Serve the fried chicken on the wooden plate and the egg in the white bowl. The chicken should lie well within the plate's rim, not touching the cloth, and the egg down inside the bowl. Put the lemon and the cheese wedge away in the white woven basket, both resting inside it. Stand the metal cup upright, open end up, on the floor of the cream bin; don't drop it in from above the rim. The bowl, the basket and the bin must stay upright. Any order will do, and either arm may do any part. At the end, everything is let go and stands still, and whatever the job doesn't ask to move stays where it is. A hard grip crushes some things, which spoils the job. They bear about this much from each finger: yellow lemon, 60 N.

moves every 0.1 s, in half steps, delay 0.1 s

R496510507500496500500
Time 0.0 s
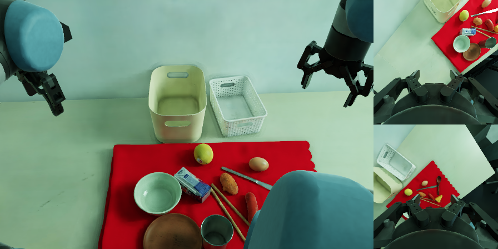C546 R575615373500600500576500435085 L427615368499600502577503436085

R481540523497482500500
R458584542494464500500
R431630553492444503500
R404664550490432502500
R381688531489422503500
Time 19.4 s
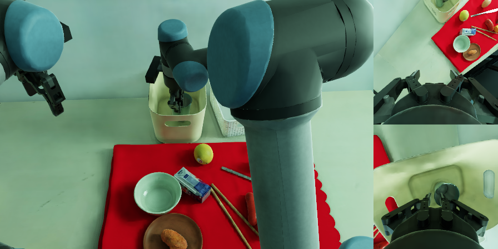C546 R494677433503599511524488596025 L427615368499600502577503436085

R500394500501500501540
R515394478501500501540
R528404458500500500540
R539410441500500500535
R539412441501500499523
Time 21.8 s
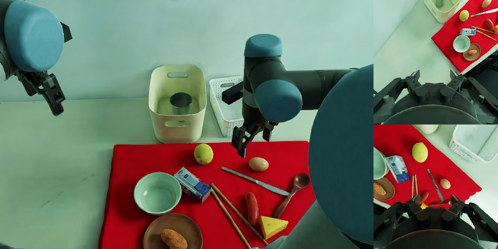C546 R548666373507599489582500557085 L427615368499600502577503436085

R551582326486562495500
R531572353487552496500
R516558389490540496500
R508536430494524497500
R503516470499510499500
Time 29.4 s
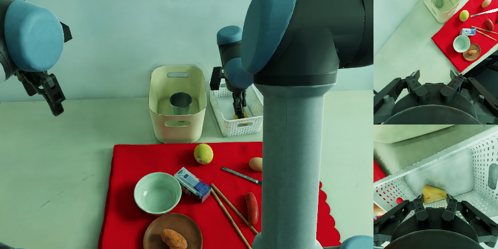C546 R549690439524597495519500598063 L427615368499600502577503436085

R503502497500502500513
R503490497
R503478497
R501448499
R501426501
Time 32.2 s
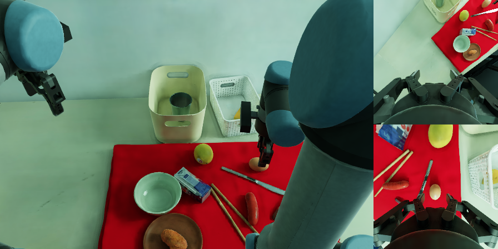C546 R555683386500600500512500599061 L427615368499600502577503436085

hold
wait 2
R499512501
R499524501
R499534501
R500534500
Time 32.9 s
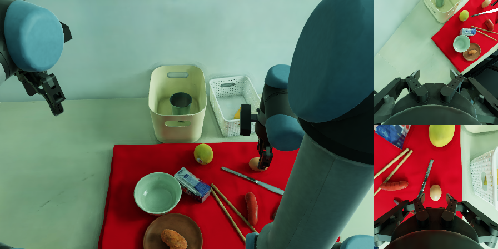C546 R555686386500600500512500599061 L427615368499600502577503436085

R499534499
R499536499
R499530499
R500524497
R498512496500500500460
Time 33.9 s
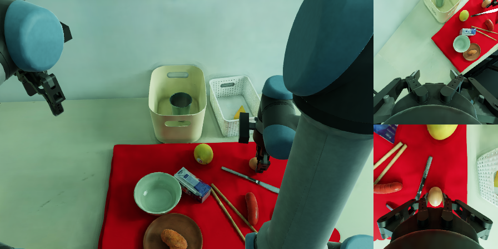C546 R555693386500600500512500599037 L427615368499600502577503436085

R500452500500500500463
R500434500
R474416492500484500490
R450414483500468500490
R431412477500458500490
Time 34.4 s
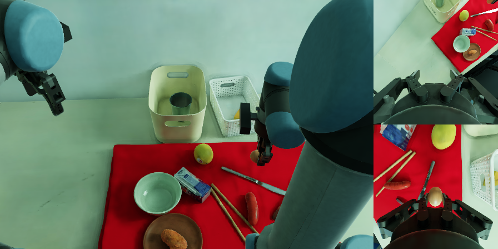C546 R553681384500600499507501600037 L427615368499600502577503436085

R431414477500460500490
R456444486501474499490
R480474495503488500490
R499496501
hold
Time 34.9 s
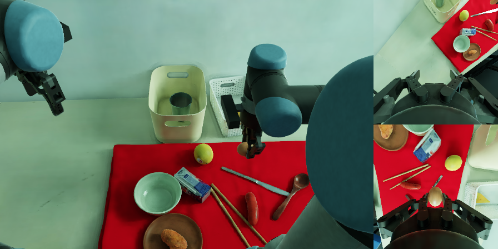C546 R543668381500600500486500599037 L427615368499600502577503436085

hold
R487500502500492500490
R449504499500468500490
R398510492500436500490
R349516477500408500490
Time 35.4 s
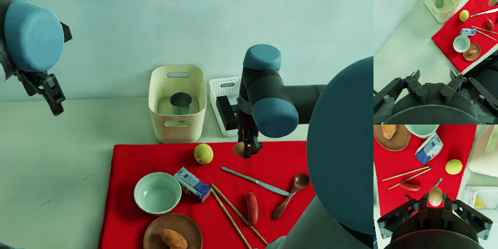C546 R537669380500600500475500597037 L427615368499600502577503436085

R316522456499390499490
R300528433499382499490
R303530414500382500490
R326530405500392500490
R360526413500412500490
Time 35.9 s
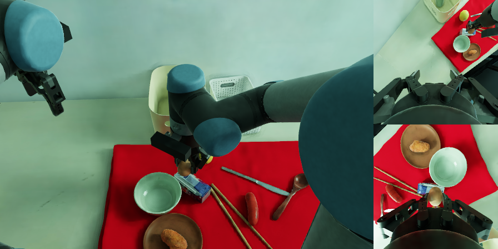C546 R497674367500600500410500544037 L427615368499600502577503436085

R410520438500444500490
R459510470500474500490
R490504493500494500490
hold
hold
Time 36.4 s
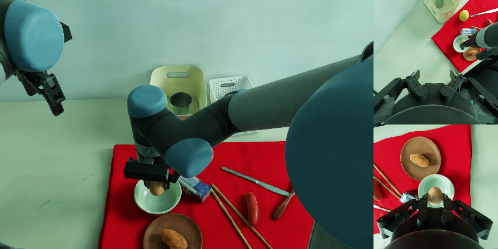C546 R482677357500600500401500513037 L427615368499600502577503436085

hold
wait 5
R499512501
R499524501
R500532500
R500532497
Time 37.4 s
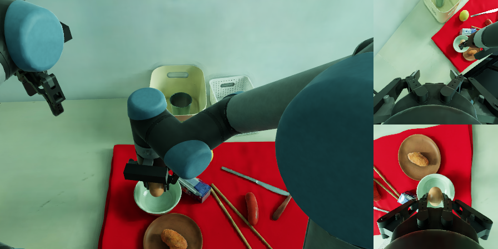C546 R481679358500600500401500513037 L427615368499600502577503436085

R501534496
R501536496
R503536497
R503534497
R503526497
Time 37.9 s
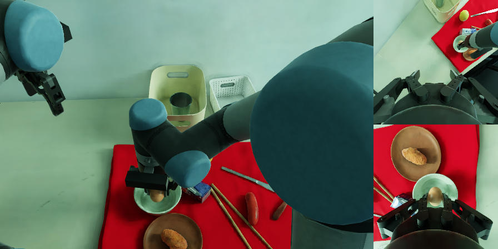C546 R481686358500600500401500513037 L427615368499600502577503436085

R501520496
R503510497499500499516
R504508496499500499516
R504502496500500500516
R503502497500500500512
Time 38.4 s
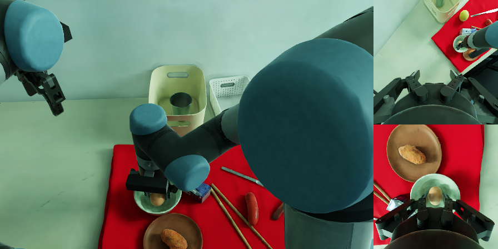C546 R481689358500600500401500513048 L427615368499600502577503436085

R503488497
R503474497
R500442500
R499420501
R513398518501484501528
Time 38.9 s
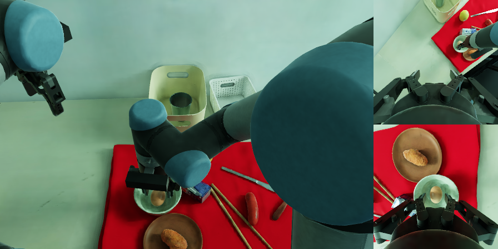C546 R482684357501600500401501513054 L427615368499600502577503436085

R529394533501468501528
R547394555501470501527
R552398562500484500515
R535434544
R515468519
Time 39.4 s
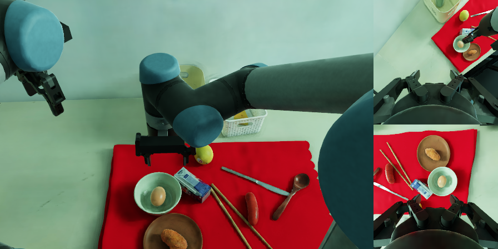C546 R489662366501600499400501497082 L427615368499600502577503436085

R501496501
hold
hold
R524526539
R582584618
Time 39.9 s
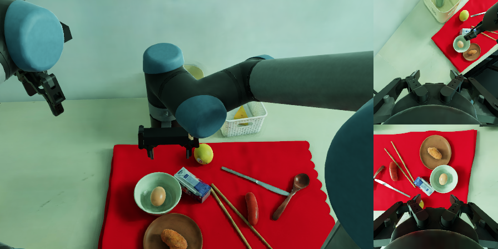C546 R490660368500600500400500497082 L427615368499600502577503436085

R647638676
R617606626
R592574575
R535530524
R529526519
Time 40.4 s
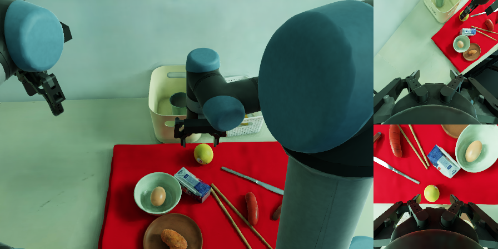C546 R512679393500600500400500497082 L427615368499600502577503436085

R500506497
R500504497
R500504497
R501504496
R500504497
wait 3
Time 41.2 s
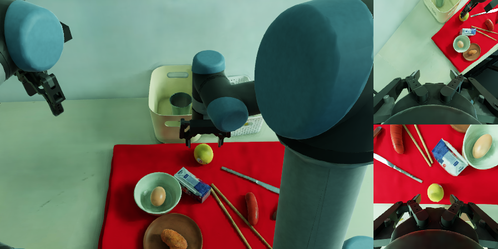C546 R514681394500600500400500497082 L427615368499600502577503436085

hold
R500510500
R500522500
R500530500
R500530500
R501530499
R501532499
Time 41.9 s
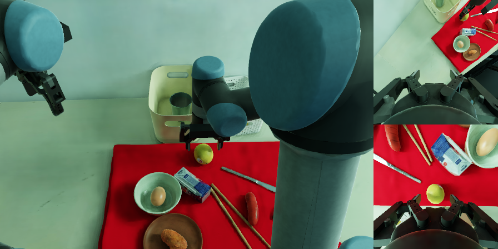C546 R513686394500600500400500497081 L427615368499600502577503436085

R501532499
R501532499
R501524499
R500518497
R501510499500500500460
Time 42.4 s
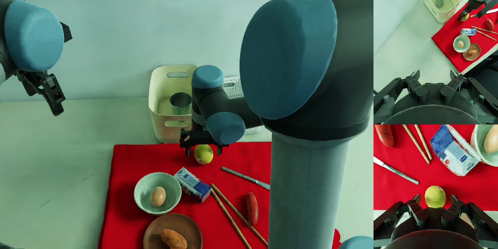C546 R513692394500600500400500497081 L427615368499600502577503436085

R501506499500500500460
R501502499500500500460
R501502499500502500460
R501488499500502500460
R501474499500500500460
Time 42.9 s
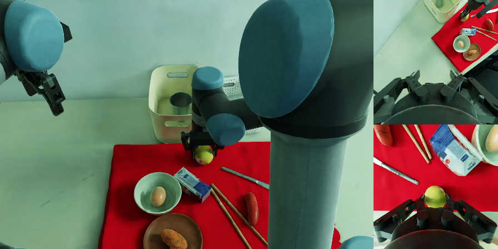C546 R513692394500600500400500497049 L427615368499600502577503436085

R501444499499500501460
R500424500500500500460
R500394503
R500380503
R509376525501516501490
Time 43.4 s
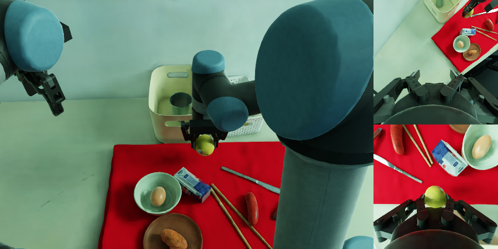C546 R514678394501600499400501498049 L427615368499600502577503436085

R517386546501532501490
R528396570501544501490
R531400575500544500490
R523434552500528500490
R509468522501514501490
